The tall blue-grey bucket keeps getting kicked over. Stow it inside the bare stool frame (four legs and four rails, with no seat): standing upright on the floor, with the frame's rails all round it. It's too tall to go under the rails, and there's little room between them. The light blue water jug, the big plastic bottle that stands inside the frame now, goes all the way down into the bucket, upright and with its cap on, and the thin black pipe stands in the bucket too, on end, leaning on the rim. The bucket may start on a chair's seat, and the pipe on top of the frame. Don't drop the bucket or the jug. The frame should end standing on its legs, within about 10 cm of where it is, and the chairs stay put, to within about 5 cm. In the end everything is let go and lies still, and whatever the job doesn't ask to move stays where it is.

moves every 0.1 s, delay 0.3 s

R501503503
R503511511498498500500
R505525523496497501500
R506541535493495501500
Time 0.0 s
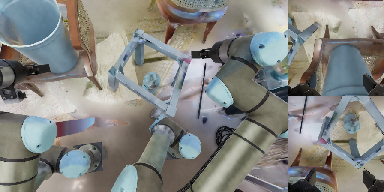C574 R566638339496587549401503485088 L400639314492587549401500484088

R503557544491494501500
R498572550489492500500
R489587552488491499500
R480600549488490498500
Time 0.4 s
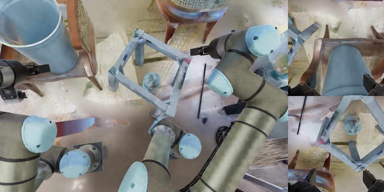C574 R568650350493590542402502479088 L400639314492587549401500484088

R469610543487489498500
R461617533487489497500
R454620522487489496500
R451619508488489495500
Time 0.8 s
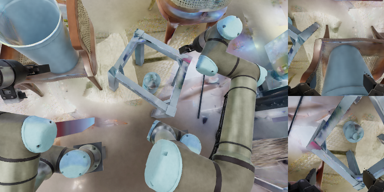C574 R563680366491595529405500469088 L400639314492587549401500484088

R450613497489489495500
R453604487490490494500
R459590481492491494500
R467574478493492495500
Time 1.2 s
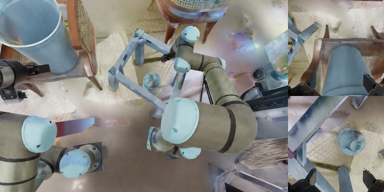C574 R545727373493599511411499455088 L400639314492587549401500484088

R475555480495494497500
R485534486496497498500
R493515493
R499504498
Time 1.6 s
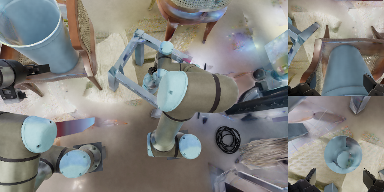C574 R532756366499600501416500446088 L400639314492587549401500484088

hold
hold
hold
L498498502499498499500
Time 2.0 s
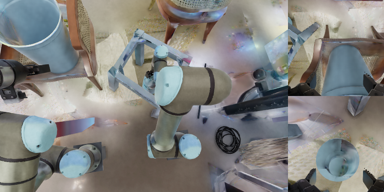C574 R530760364500600499416500445088 L400639314492587549401500484088

L493493509496494497500
L485487519493487494500
L475484529489480491500
L465485537487474489500
L455489542485471487500
L446496544485469486500
L439503542485469486500
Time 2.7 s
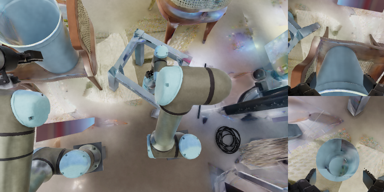C574 R530760364500600499416500445088 L392634323492593537408507462088

L437510538486470486500
L441514530488473488500
L451515521491478490500
L468511512495486494500
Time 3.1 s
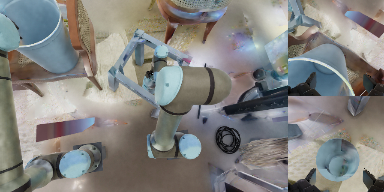C574 R530760364500600499416500445088 L374634337497598519427511432088

L485506505498494497500
L496501501
L500500501
hold
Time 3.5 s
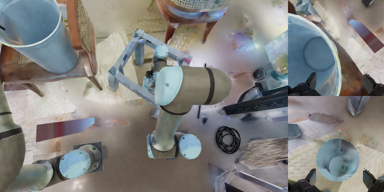C574 R530760364500600499416500445088 L357638344505599509448510415088

hold
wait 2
R499503500500500500484 L499506502500500500460
R499506500500500500484 L498512503500500500460
R499509500500500500486 L496516504500500500460
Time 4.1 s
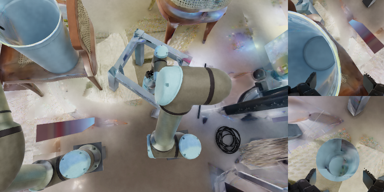C574 R530760364500600499416500445088 L357638344505599509448510415088

R499508499 L497514503499500500472
R499508499 L497514503500500500487
R499508498 L498516502
R499508499 L499517502
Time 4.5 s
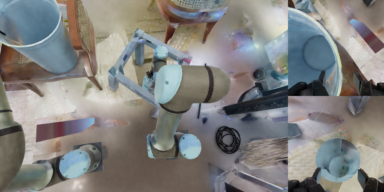C574 R530762364500600500416500445072 L356642345505599509448510415045

R498507498 L499513501
R499507499 L500511501
R499506499 L500511501
R500506499 L500510500
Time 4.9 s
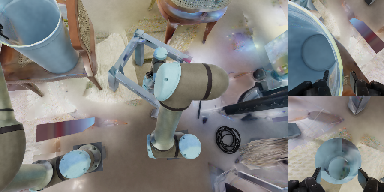C574 R530764364500600500416500445072 L356648346505599509448510415042

R500505499 L500509500
R500505499 L501508500
R499505499 L501507500
R500504498 L501505500
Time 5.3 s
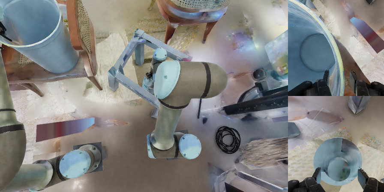C574 R530766364500600500416500445072 L356651347505599509448510415042

R500504499 L500505500
R500503499 L501505500
R500503499 L501505500
R500502499 L501504499
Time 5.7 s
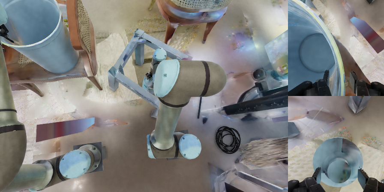C574 R530768364500600500416500445072 L356654347505599509448510415042

R500502499 L500503499
R500503499 L500503499
R500503499 L500503500
R500502499 L501503500
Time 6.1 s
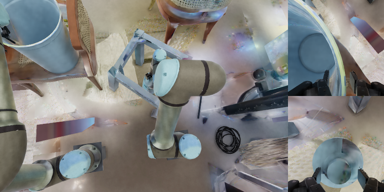C574 R530769364500600500416500445072 L356656347505599509448510415042

R500502499 L501503500
L501503500
R500502499 L500503499
L500502499
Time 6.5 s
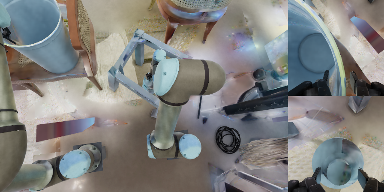C574 R530770364500600500416500445072 L356657347505599509448510415042

R500502499 L500503499
R500502499 L500502500
R500502499 L500503500
R500502499 L501502500
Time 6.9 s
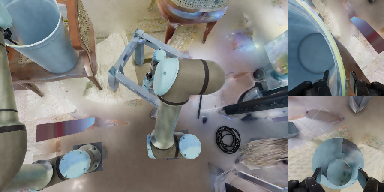C574 R530770364500600500416500445072 L356658347505599509448510415042

R500502499 L501503499
L501502499
hold
hold
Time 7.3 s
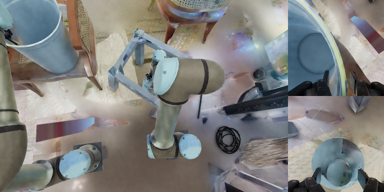C574 R530771364500600500416500445072 L356659347505599509448510415042

hold
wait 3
R500500500500500500460 L500500500500500500460
R500500500500500500460 L500500500500500500460
R500500500500500500460 L500500500499500500460
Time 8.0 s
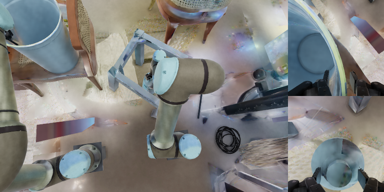C574 R530771364500600500416500445072 L356659347505599509448510415042

R500500500500500500460 L500500500499500500475
R500500500500500500460 L500500500500500500490
R500500500500500500460 L499500501500500500490
R500500500500500500460 L499500501500500500490
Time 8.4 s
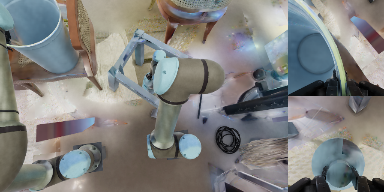C574 R530771364500600500416500445046 L356659347505600508448510415011

hold
hold
hold
hold
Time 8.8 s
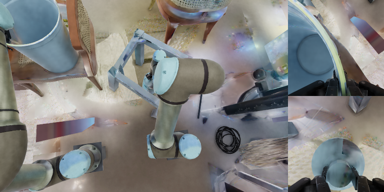C574 R530771364500600500416500445046 L356659347505600508448510415010

R500494500 L500494500
R500488500 L500488500
R500483500 L500483500
R500482501 L500481501
R500482501 L501481502
R500482501 L501481502
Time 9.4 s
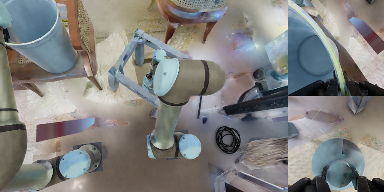C574 R530768364500600499416500445046 L356657347505600507448509415010

R500482502 L501482502
R500482503 L501482501
R500488503 L501488502
R500494502 L501494501
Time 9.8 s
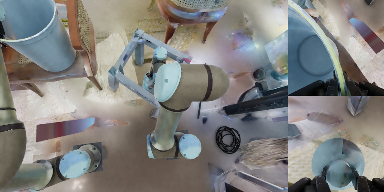C574 R530762363500600499416500445046 L356651347505600507448509415010

R500498502 L501498501
R500498502 L501498501
R500499502 L501498501
R500499502 L501498501
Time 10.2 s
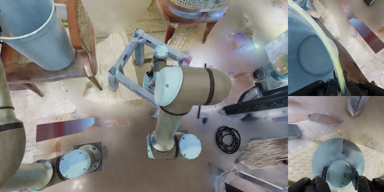C574 R530759363500600499416500445046 L356648347505600507448509415010

R500499502 L501498501
R500499501 L501498501
L501498501
hold
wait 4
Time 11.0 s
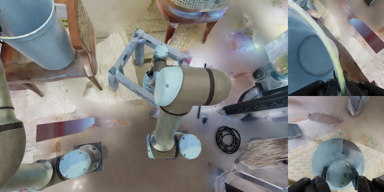C574 R530759364500600500416500445046 L356648347505600508448510415010

R500497502
R503487507
R507472513
R511456519
R515441522
R518428522
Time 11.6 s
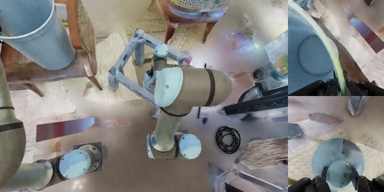C574 R531755366500600499417500445046 L356648347505600508448510415010

R520417518
R520409511
R521403503
R520402495
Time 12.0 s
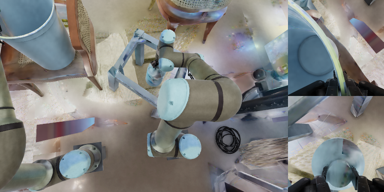C574 R536735373500600499417500445046 L356648347505600508448510415010

R519404487
R516411480
R513420476
R510434475
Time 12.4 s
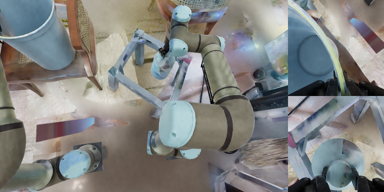C574 R544695373500600499417500445046 L356648347505600508448510415010

R507450479
R504470486
R501487494
R500497499
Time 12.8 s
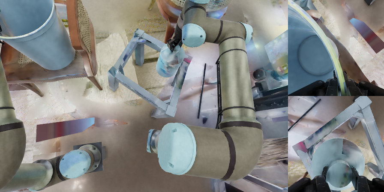C574 R548670364500600500417500445046 L356648347505600508448510415010

R500500500
hold
hold
R513501502
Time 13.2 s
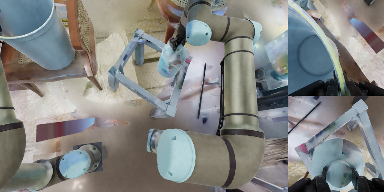C574 R548666363500600500417500445046 L356648347505600508448510415010

R547501505
R590501506
R622501500
R630500490
R617500481
R580500482
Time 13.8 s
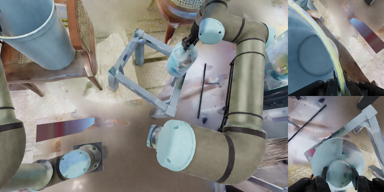C574 R574666364500600500417500445046 L356648347505600508448510415010

R537501490
R509501498
hold
hold
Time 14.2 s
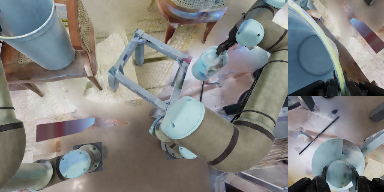C574 R605666359500600500416500445046 L356648347505600508448510415010

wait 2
L500496490500501500491
L502486463500505500491
L506474425500511500491
L512467393499515500491
L519468375499518500491
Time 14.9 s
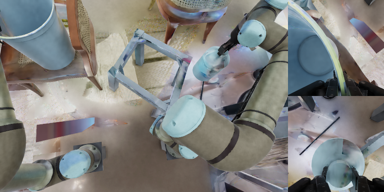C574 R607667359500600500416500445046 L356646345505600508447510416010

L525476372499518500491
L529486381500517500491
L528494404500514500491
L520500437500510500491
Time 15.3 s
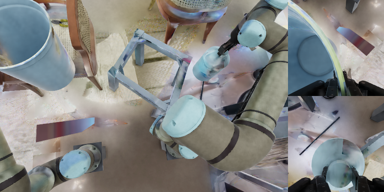C574 R607667359500600500416500445046 L363634302506600507430509429009

L510502472500505499491
L503502493
L500502500
L500502500
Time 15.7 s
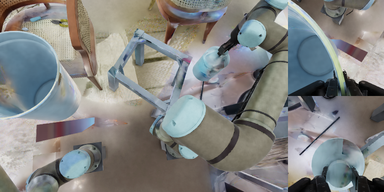C574 R607667359500600500416500445046 L371632276507600507421509440010

L500502500
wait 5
L503501505499502500491
L514500518499510500491
L530500536500522501491
L547498550501532501491
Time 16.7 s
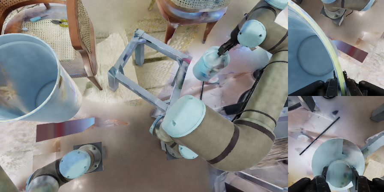C574 R607667359500600500416500445046 L371632276508600506421510440010

L561498555501538500491
L572498553500541500491
L577499546500541500491
L574499536500538500491
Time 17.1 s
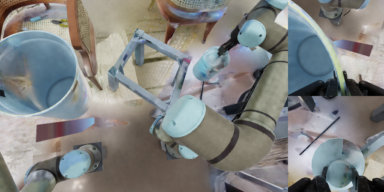C574 R607667359500600500416500445046 L383633289509600503407509464010

L562499525500530500491
L542498514500520500491
L519499506501509500491
L503499501
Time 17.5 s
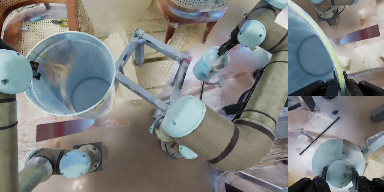C574 R607667359500600500416500445046 L412632306510600498402510517010

hold
hold
hold
hold
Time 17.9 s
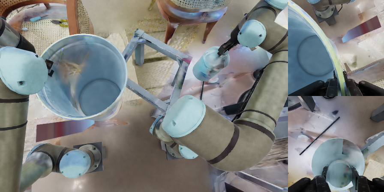C574 R607667359500600500416500445046 L417632307509600498404510525010

L507500511500499500491
L526504539500498501491
L558511575500496501491
L592522602500495501491
L569518571500496500491
L585526570500496500491
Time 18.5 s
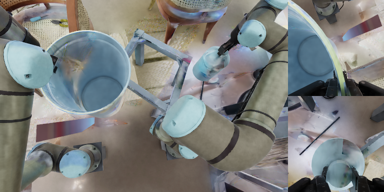C574 R607667359500600500416500445046 L425634319509600498403509523010

L604536569500495500491
L597532560500497499490
L591534544500497499489
L582533532501497500491
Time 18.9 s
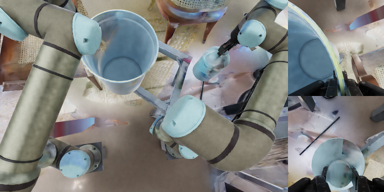C574 R607667359500600500416500445046 L451642344509600498402509518011

L588535532500497500490
L540516514501498500490
L510503505
hold
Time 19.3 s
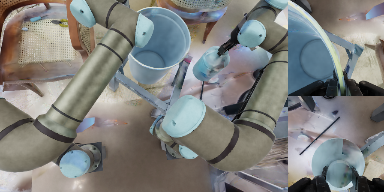C574 R607667359500600500416500445046 L490657363509600499401509513010

L500498500
L500498500
L500498500
hold
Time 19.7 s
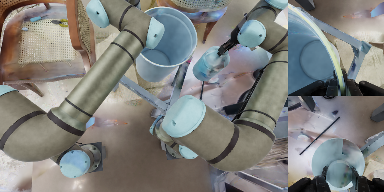C574 R607667359500600500416500445046 L493658364509600499401509513010

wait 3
L503509503
L508533509499500500491
L513569517498500500491
L515604520496500500491
L513624517496500500491
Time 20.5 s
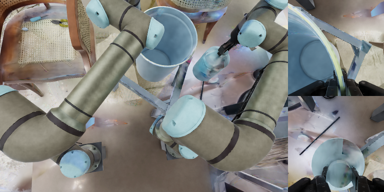C574 R607667359500600500416500445046 L493659365510600499401510513010

L507633508496500500491
L501630498496499500491
L495617490497499500491
L492592487497499500491
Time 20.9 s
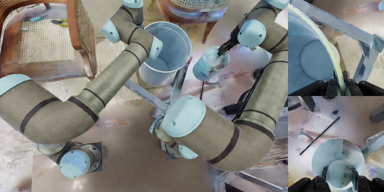C574 R607667359500600500416500445046 L499701371510599496401510512010

L492559489
L496527494
L498508498
L499503499
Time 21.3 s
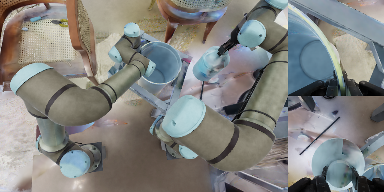C574 R607667359500600500416500445046 L497734368510599493401511511010

L499503499
L499503499
L499502499
hold
hold
